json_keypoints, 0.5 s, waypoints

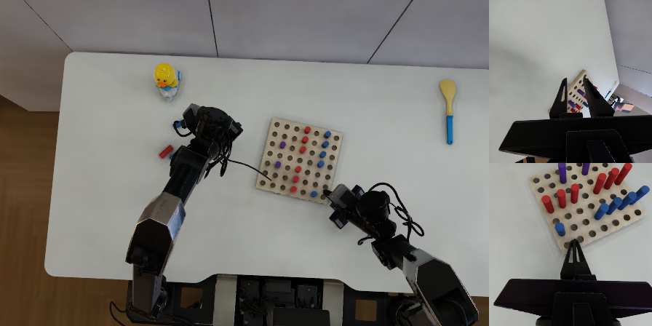R 295 -99 27, 46 62 -64, 81 -59 1, 0. L 430 150 84, 47 -34 -81, 58 -58 58, 31. Camera 177 103 1302, 14 1 -99, 7 -100 0
{"right": {"points": [239.5, -173.0, 103.8, 286.5, -93.1, 26.9, 302.6, -104.9, 27.0]}, "left": {"points": [373.5, 190.5, 181.1, 444.8, 134.9, 98.2, 415.3, 164.3, 68.8]}}

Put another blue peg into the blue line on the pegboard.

{"right": {"points": [240.1, -172.6, 104.6, 286.5, -93.1, 27.0, 302.6, -105.0, 27.0]}, "left": {"points": [400.5, 316.5, 175.8, 466.9, 270.1, 83.7, 418.9, 260.5, 68.2]}}
